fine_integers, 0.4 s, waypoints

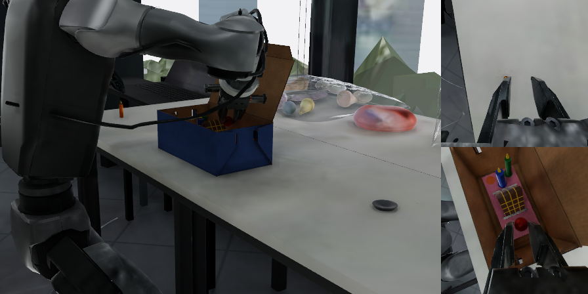R 276 -60 87, 20 58 -79, 94 -35 -1, 19. L 263 392 79, 54 -12 -83, -22 -97 -1, 28. Camera -313 -909 326, 54 80 -27, 83 -56 0
27607,-5966,8685,-21891,-15096,-7369,1887,26347,39239,7889,29321,-3325,8892,2822

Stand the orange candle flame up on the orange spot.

27583,-5569,8905,-21772,-15167,-7512,540,25295,41140,6913,30047,-889,8766,2914
